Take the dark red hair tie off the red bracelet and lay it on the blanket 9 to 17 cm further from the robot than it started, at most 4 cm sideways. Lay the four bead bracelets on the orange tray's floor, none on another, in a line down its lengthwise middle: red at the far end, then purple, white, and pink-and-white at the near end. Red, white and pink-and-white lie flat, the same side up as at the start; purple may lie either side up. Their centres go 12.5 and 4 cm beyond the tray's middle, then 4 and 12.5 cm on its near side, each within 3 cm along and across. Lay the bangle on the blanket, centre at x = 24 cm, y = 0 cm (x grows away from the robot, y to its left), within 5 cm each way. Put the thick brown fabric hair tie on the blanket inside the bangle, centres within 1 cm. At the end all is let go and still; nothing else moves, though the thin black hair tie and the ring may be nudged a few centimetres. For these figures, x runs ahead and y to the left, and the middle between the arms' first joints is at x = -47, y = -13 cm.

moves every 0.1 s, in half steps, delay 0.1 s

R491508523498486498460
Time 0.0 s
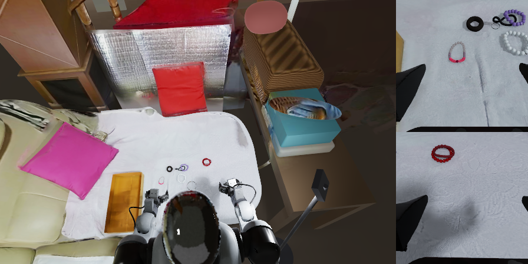C555 R538826389480559578597500524099e574773245 L434829376505559581600500494099e419773227

R480516543495470497460
R474526578493464494460e580520625
R466536597493464494460e569520649
R456544611495464495460
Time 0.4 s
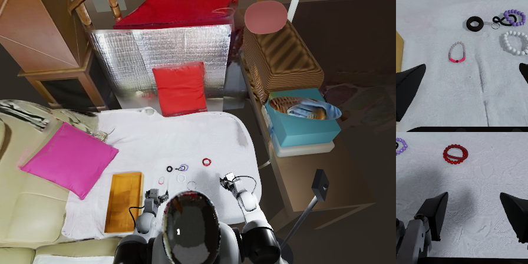C555 R531830402464563569589499546047e582775263 L434829376505559581600500494099e419773227

R455552617493466494469
R457556617494466492484
R459554616494466492495
R467554593494466492500
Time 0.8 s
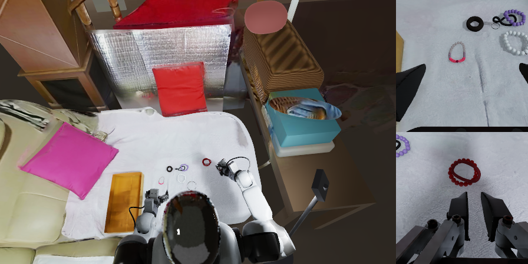C555 R521839424450567555574499568016e585776296 L434829376505559581600500494099e419773227

R474548576493466494500
R485542550491466494500
R490534537491466494500
R495528523495476495500
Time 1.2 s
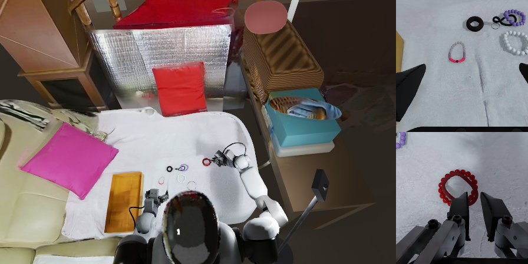C555 R515846435440570538554500584016e582770319 L434829376505559581600500494099e419773227

R496526516497488495500
R497518503
R498506502
hold
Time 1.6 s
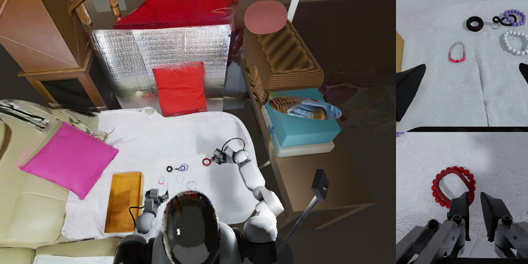C555 R515849437440572534550500587016e579767328 L434829376505559581600500494099e419773227

hold
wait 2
R491510502500496500500
R487520505500494500500
R487524505498494500500
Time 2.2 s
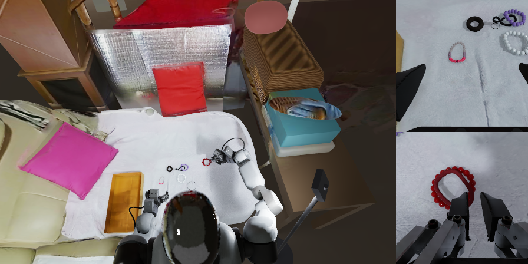C555 R513851438439572533547500588016e577766329 L434829376505559581600500494099e419773227

R493524503498496500500
R497518503
R498514502
R498508502
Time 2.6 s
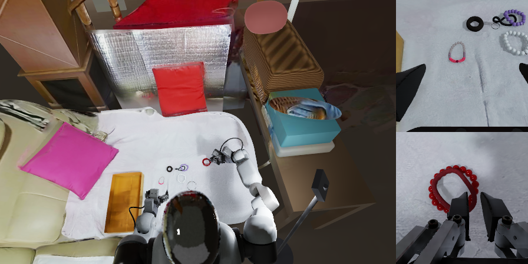C555 R512854438438572531546501589016e574766333 L434829376505559581600500494099e419773227

R498506502
R500504502500500500490
R500502502500500500490
R500500502500500500494
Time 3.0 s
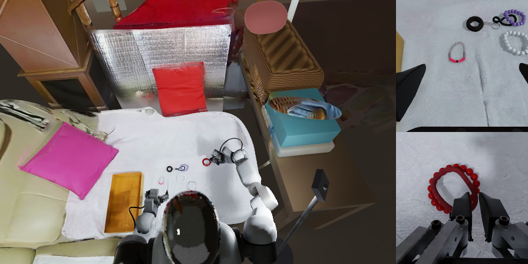C555 R512855438438572531546501589005e573765333 L434829376505559581600500494099e419773227

hold
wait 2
R500494500
R500488500
R502476500
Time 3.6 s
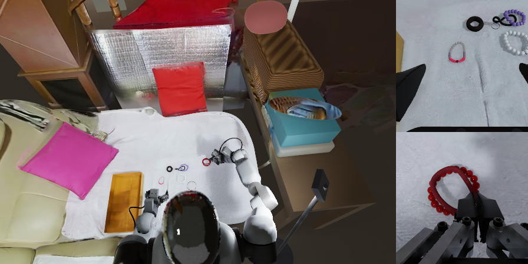C555 R511854439438572531545500589005e573765333 L434829376505559581600500494099e419773227

R506468501
R502454511
R498446518
R499464514
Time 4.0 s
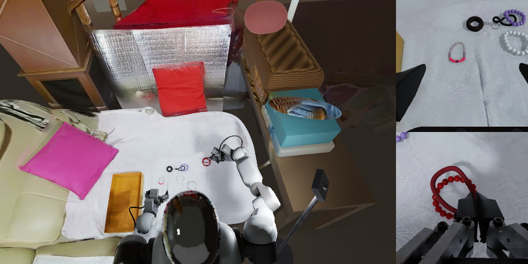C555 R511847439438573530545501589005e576765333 L434829376505559581600500494099e419773227

R502482509
R506500501
R506502499
R506502499
R504500501
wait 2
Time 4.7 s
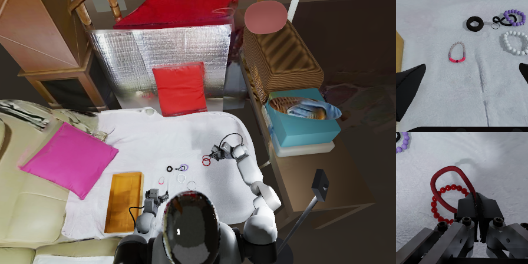C555 R511844441438572531545500589005e575765333 L434829376505559581600500494099e419773227

hold
R501494523500522500500
R501488548498544500500
R487494575498550502500
R480502596499550504500
R486520587498552502500
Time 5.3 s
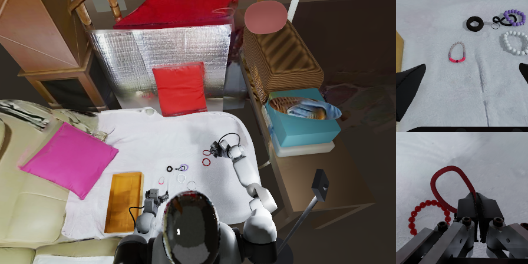C555 R511844455452573549573501569005e568768332 L434829376505559581600500494099e419773227

R495534567496554501500
R493538539496548501500
R495534523496544501500
R495526511498526502500
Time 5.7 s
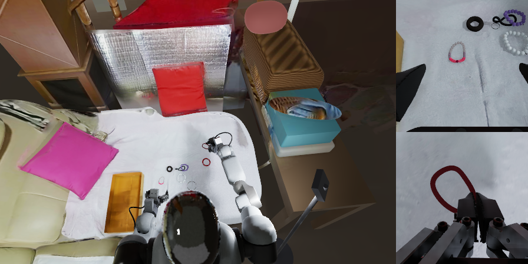C555 R512851466473574561592502539005e554768336 L434829376505559581600500494099e419773227

R490520506500508502500e494488517
R501514506e512486519
R505512503
R502506502500498498511
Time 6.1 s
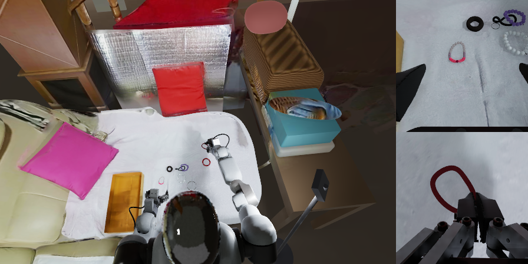C555 R511854466474574562593503535005e551767337 L434829376505559581600500494099e419773227

R500500502500500500511
R497496503500500500508
R497498503
R497498503
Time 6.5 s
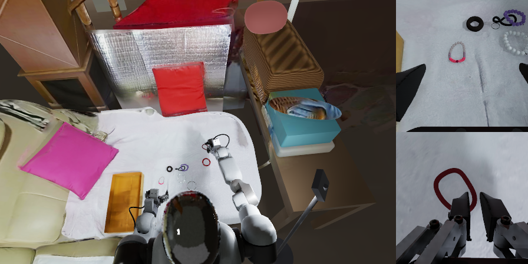C555 R511855466474574561593503535014e551766338 L434829376505559581600500494099e419773227

R496498501
R496498501
R496498501
hold
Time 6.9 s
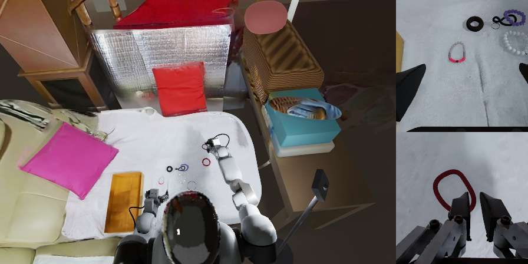C555 R511855466474574562593503535014e551766338 L434829376505559581600500494099e419773227

hold
hold
hold
R502488498 L517504514496506501460
R504478499 L534506530491510502460
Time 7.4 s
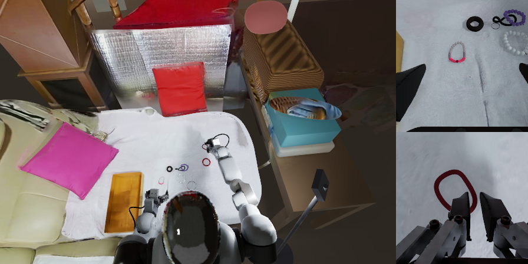C555 R510854466474574561593503536014e552767336 L435830376505560580600501493090e419775231

R518462494506504501530 L559508557491514502460
R529452490512510503530 L575512568491514502460
R553440475518514504522 L590518580491514502466
R572426465519516504506e579540413 L595520585491512502478e505536622
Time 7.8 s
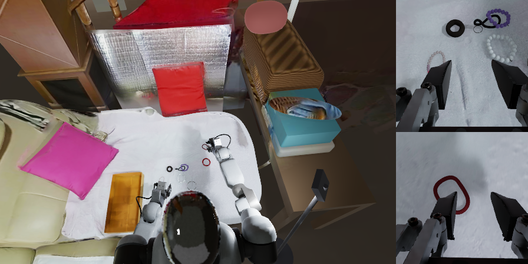C555 R515845464477570568595502531043e558772327 L449832389512565575599502483032e417781247

R596426456520516502500e595530409 L595522587489512502491e454514647
R599426451520512501500 L593524585489514504500
R585440452518514502500 L585526587490514508500
R581450461518516502500 L589528586490514506500
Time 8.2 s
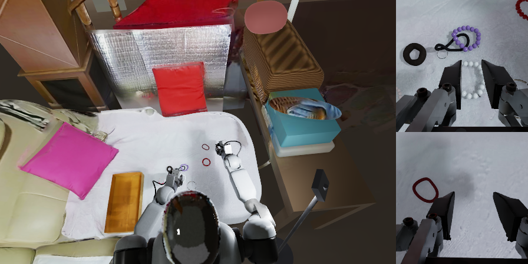C555 R535832455484560579598500519044e571778310 L469836406518570569597500475024e413782276

R558464470519514504500 L587530587490514506500
R550478477519514504500e523506446 L585530585490514506500
R528492484510510502500e519500471 L580532582490512506500
R510500492 L576536579488512506500
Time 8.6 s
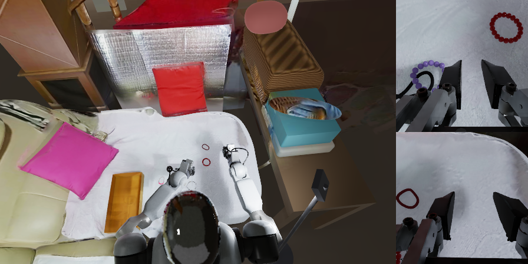C555 R544827451491550586599501510044e575780300 L488840423523575562594501465024e418778304

L561536565488512506500e543454608
L541532553488512506500e529448597
L520526539490512506500
L518522531491512504500
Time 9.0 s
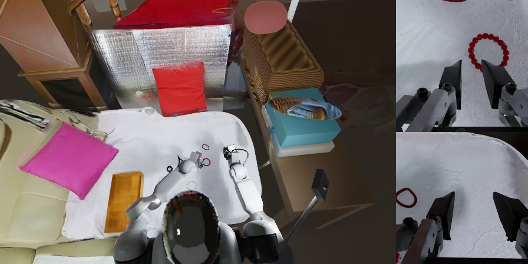C555 R543827451491550586599501510044e576780299 L499845434527580554590500456024e426770323

L510520521493508505500
Re514494503 L503518515e506466538
Re514494503 L501512506e494476525
L490504506
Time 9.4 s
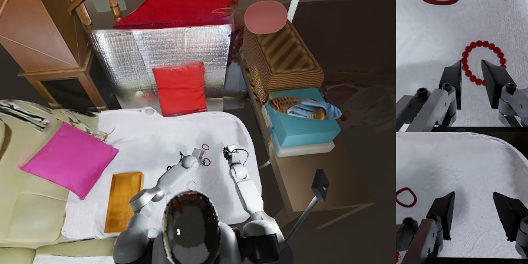C555 R544827451491550586599501510044e577779299 L502848436528582550588499453024e429765330

L491502504
L496500501
hold
hold
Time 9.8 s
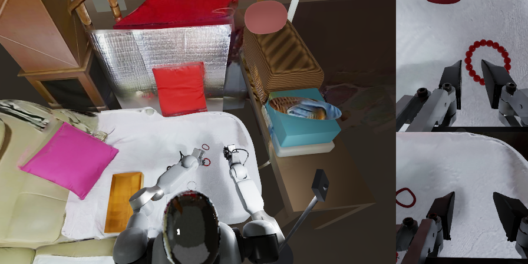C555 R544827451491550586599501510044e578779300 L501848437527582550588500453024e428764331

hold
hold
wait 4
L501514506
L502528511
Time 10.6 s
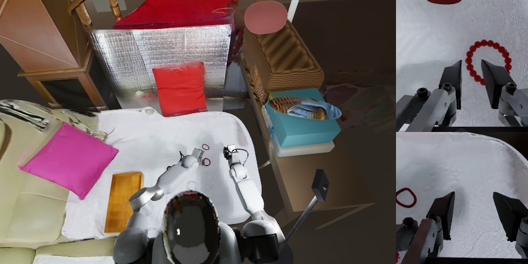C555 R544827451491550586599501510044e578779300 L501849437527582551588500453024e429763331

L500532510
L498530508e512482519
L498522508e507480522
L496516507
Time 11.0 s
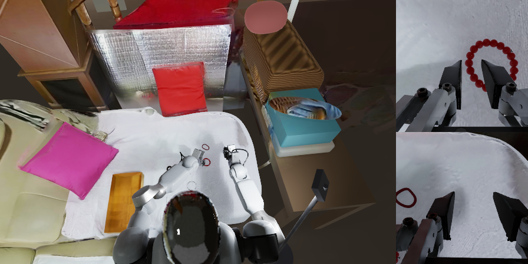C555 R544827451491550586599501510044e578779300 L502854439527582551588500453024e432762333

L499512504
L502510500
L502504500500500500483
L502502500500500500483e498490508
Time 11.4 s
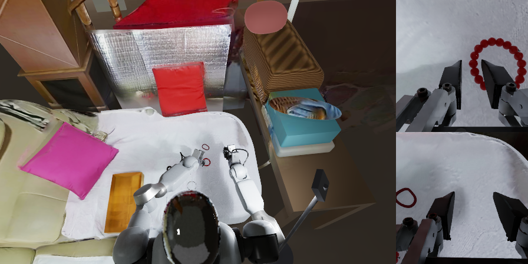C555 R544827451491550586599501510044e578779300 L501856439527582551588500453018e433761335

L502500500500500500489e498490508
L498500502
hold
L500504498
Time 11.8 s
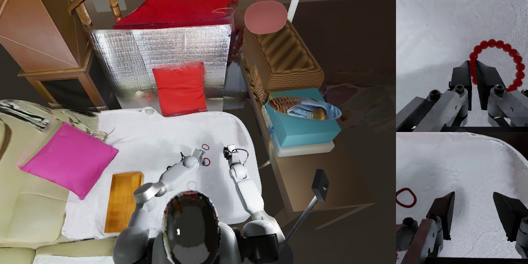C555 R544827451491550586599501510044e578779300 L502856440527582551588500453010e433760336

L500496498
L502490498
L502474500
L500462502
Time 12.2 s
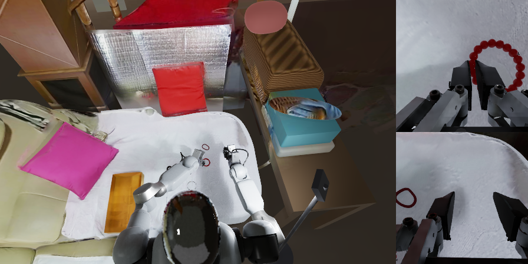C555 R544827451491550586599501510044e578779300 L501855439526582550588500453010e430759336

L493448503e458474513
L492442498e451468516
L496460501
L507484497
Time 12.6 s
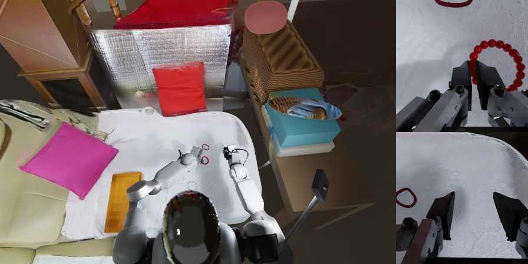C555 R544827451491550586599501510044e578779300 L499846439526582551589500454010e425756337

L507498495
L503500497
hold
hold
hold
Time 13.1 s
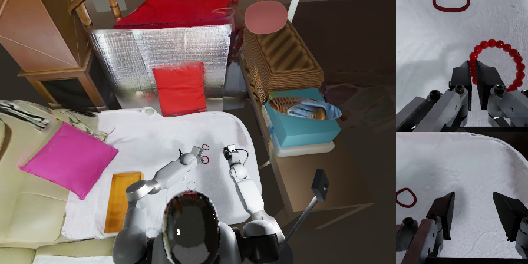C555 R544827451491550586599501510044e578779300 L500845439527582551588500453010e423756337

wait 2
L479488493500494498500
L456476486500490498500
L424468474501488496500
L412460464501488494500e397480466
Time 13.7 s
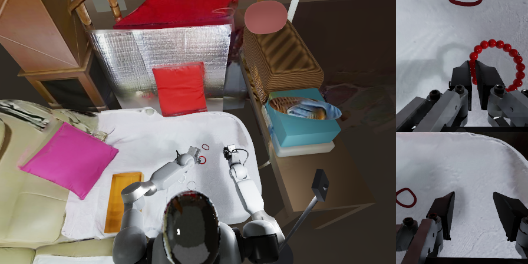C555 R544827451491550586599501510044e578779300 L490842436524582553591500459010e414755333

L395458458501488496500e386468460
L392454459502492498500
L393454457503490497500
L389460456503488495500
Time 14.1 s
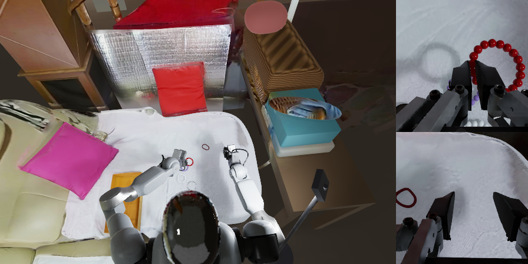C555 R544827451491550586599501510044e578779300 L465835428520581555595498468010e393749323

L389466454501490494500e410456436
L387466456501490496500e416448438
L385468457502488498500
L387472456503488497500
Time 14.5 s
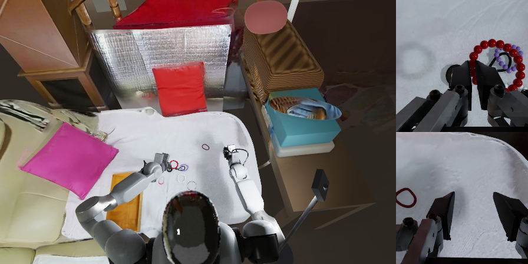C555 R544827451491550586599501510044e578779300 L440829419516580557597497477010e376741309

L385480455501490496500
L379484456501488496500
L378488458503488497500
L377494456503488497500
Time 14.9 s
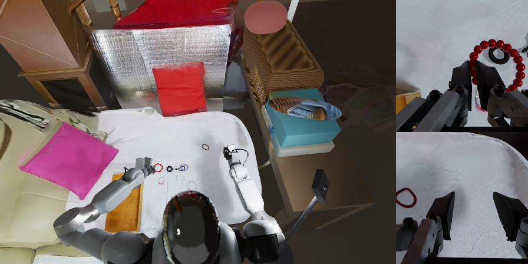C555 R544827451491550586599501510044e578779300 L415826410513579559599495485010e365732294

L376504457501488496500
L374510457500486498500
L372526459500486498500
L374538457500486498500
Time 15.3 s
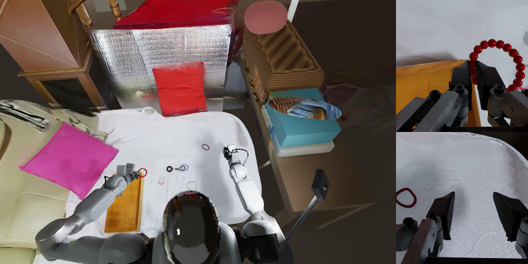C555 R544827451491550586599501510044e578779300 L390827402510578561599492493010e360725283

L382564459500486498500
L392582461500486498500
L425588471498486500500
L449582480498486500500
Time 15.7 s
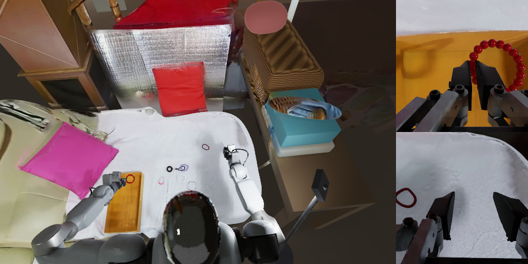C555 R544827451491550586599501510044e578779300 L370841394505578562600491503010e360726279

L479562493500488498500e515544506
L483550492500488498500e514540501
L490532500500492498500
L494524501
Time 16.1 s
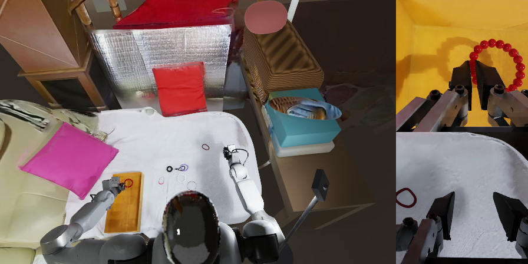C555 R544827451491550586599501510044e578779300 L368851393502578563599489510010e362732280

L495516503
L498514502
L500508500502500500511
L500504500502500500511
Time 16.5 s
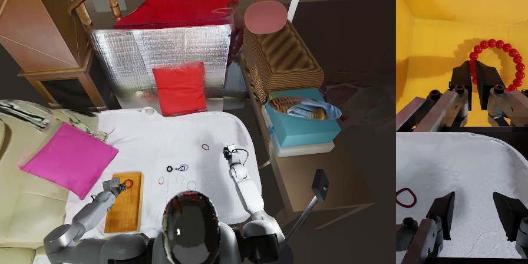C555 R544827451491550586599501510044e578779300 L367853394502577563599489510011e363734281

L500504498500500500508
hold
hold
hold
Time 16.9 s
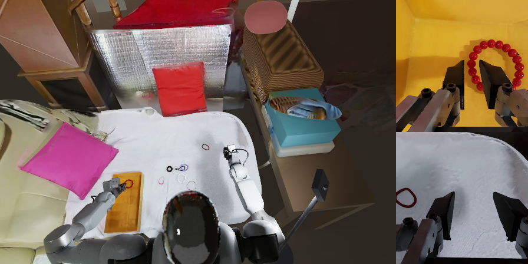C555 R544827451491550586599501510044e578779300 L367854393502578563599489511019e362734281

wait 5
L502486500
L502474500
L509452504498500502500
L516436512498502502500
L552418524498504502500
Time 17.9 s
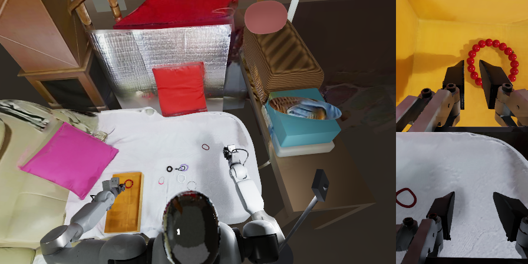C555 R544827451491550586599501510044e578779300 L368847393501579561599491510019e361731280

L576414528496504501500
L617424537498508500500
L626440539498506500500
L639464538496506499500
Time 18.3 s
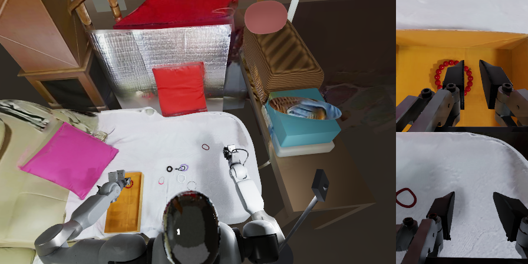C555 R544827451491550586599501510044e578779300 L385835397500582558599493509019e361730282

L638472542498506500500e527552545
L635486539496506501500e535560553
L632496534496506501500
L629504536496506501500
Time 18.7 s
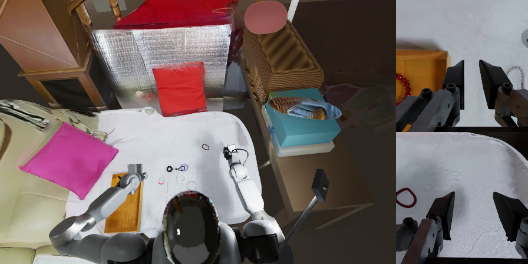C555 R544827451491550586599501510044e578779300 L412832405502584555600494505019e368740292

L627506537496504501500
L625516535495504503500
L619520535495504503500
L617524535493504503500
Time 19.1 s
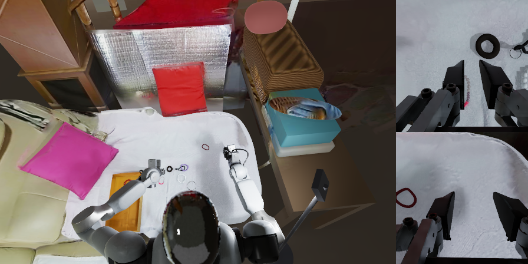C555 R544827451491550586599501510044e578779300 L439835412502585552600496502019e381750307

L615526536493502503500e580524582
L610532537495502503500e584516581
L602534538495504503500
L577534530495502505500
